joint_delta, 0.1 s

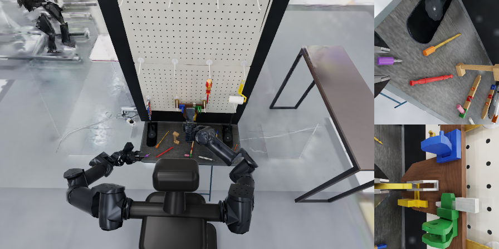R joints -45 -20 51 -92 -85 36 -69, 587 -46 284, 76 0 -65, -1 -100 -1, 8. L joints -31 56 -72 -69 46 -8 -30, 452 287 60, 43 -64 -64, -82 -58 2, 32. Camera -149 -43 1369, 55 1 -83, 3 -100 1

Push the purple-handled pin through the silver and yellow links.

R498501500501500501501492 L501499497505486494512501
